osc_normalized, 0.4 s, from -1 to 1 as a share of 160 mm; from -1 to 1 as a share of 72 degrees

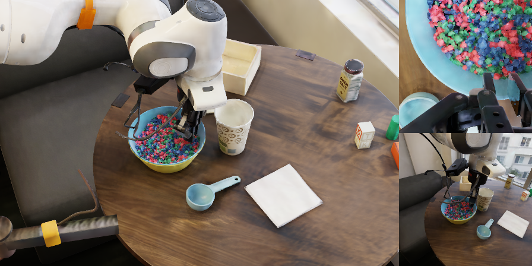R 606 -31 103, -7 6 -100, 74 67 -1, 19. Camera 333 -843 1066, 23 63 -75, 94 -34 0

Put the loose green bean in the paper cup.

[-0.019, 0.003, -0.214, 0.000, 0.000, 0.000, 0.54]
